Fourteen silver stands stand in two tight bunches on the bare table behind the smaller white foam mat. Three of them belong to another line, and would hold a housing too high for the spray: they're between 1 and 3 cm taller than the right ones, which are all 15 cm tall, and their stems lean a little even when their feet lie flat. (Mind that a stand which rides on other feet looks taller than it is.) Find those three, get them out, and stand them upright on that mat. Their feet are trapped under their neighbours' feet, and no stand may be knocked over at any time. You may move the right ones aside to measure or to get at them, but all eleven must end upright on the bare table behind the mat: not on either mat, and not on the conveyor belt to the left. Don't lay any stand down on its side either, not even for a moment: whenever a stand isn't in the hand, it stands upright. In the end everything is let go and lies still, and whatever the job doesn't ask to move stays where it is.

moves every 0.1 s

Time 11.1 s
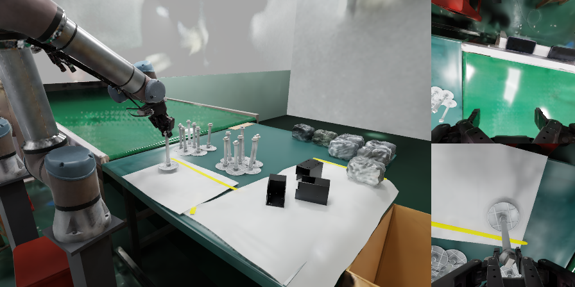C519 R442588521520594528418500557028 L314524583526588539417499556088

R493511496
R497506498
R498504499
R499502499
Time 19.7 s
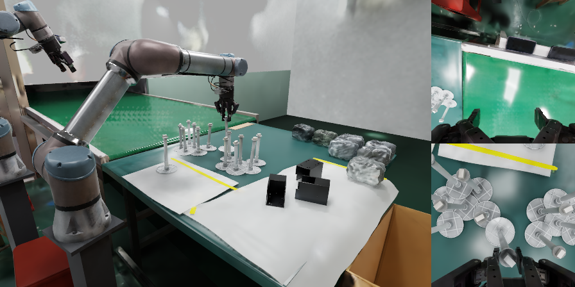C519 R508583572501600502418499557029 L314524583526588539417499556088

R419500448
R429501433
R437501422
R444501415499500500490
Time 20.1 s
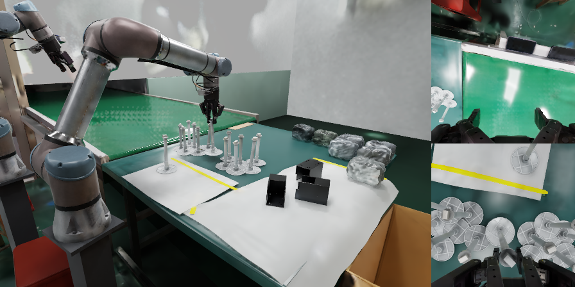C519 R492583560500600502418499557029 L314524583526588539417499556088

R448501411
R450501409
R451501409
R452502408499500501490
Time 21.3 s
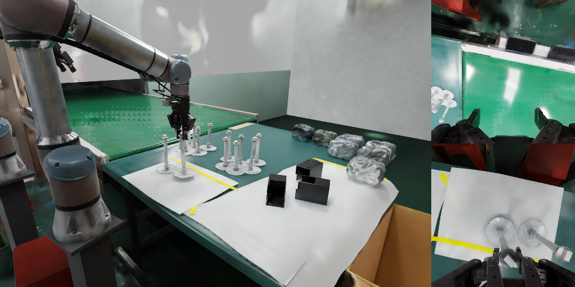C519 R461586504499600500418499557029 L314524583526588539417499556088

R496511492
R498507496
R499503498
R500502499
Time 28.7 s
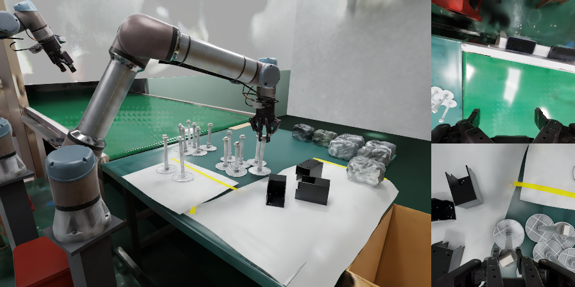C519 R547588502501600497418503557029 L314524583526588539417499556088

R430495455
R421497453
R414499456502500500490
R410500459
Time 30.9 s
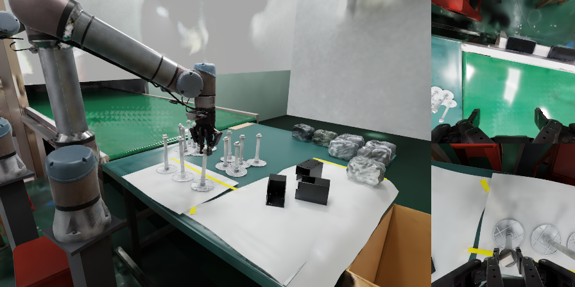C519 R486592477500600499418500557029 L314524583526588539417499556088

R501500500500500500520
R501494500500500500520
R500488500500500500520
R501470501500500500519
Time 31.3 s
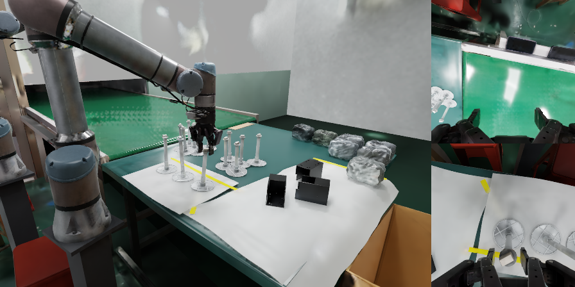C519 R486591477500600499418500557046 L314524583526588539417499556088

R501454503
R503439515503500499500
R505428528505500497500
R508427548508500495500
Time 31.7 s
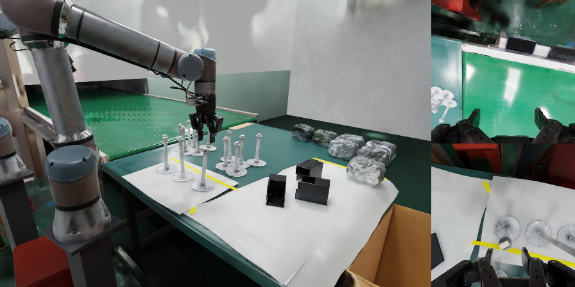C519 R487578480501600501418500557049 L314524583526588539417499556088

R511429563510500493500
R513433575512500492500
R514437583513500491500
R515439587514500491500
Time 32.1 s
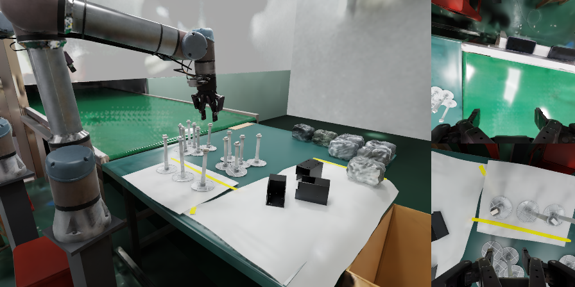C519 R490562497508599511418500557049 L314524583526588539417499556088

R515440589514500490500
R515444583514500491500
R514449577512500492500
R511460561510500494500
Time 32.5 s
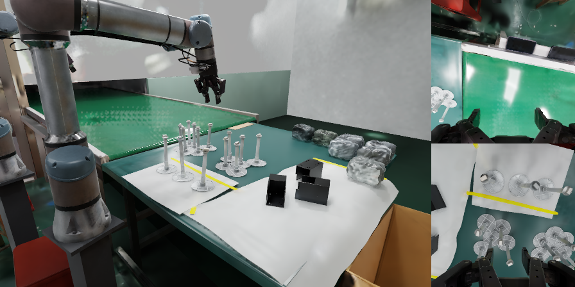C519 R494548517515596521418500557049 L314524583526588539417499556088

R508469547507500495500
R505480530505500497500
R503488518503500498500
R502494510
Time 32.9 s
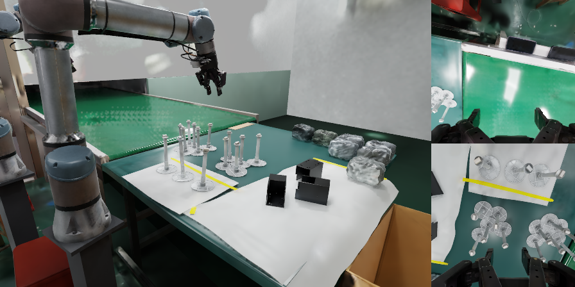C519 R496542525518595526418500557049 L314524583526588539417499556088

R502498505
R501499503
hold
hold
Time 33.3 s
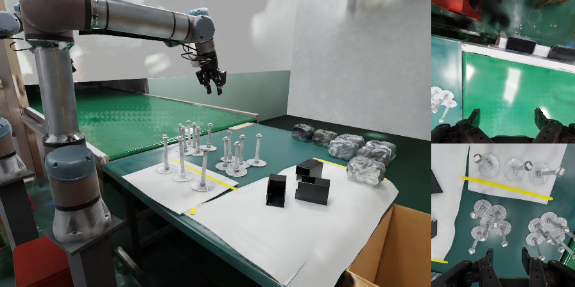C519 R496542526519595527418500557049 L314524583526588539417499556088

hold
hold
hold
hold
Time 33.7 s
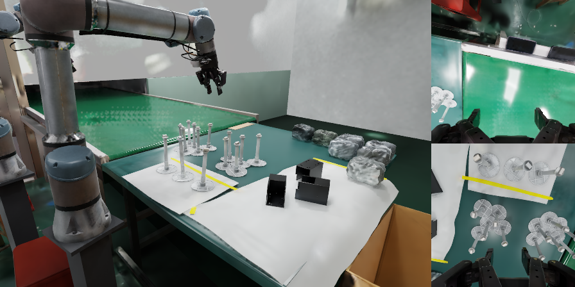C519 R496542527519595527418500557049 L314524583526588539417499556088

hold
hold
hold
hold
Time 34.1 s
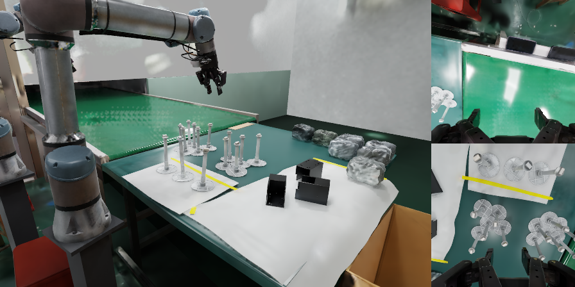C519 R496542527519595527418500557049 L314524583526588539417499556088

hold
hold
hold
hold
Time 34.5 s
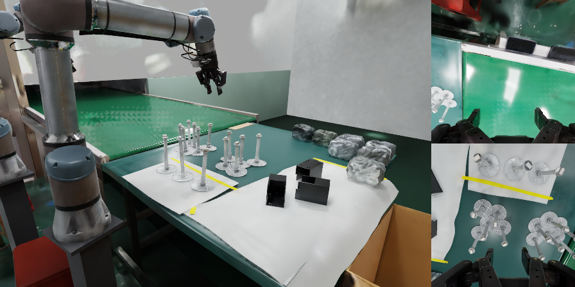C519 R496542527519595527418500557049 L314524583526588539417499556088

done
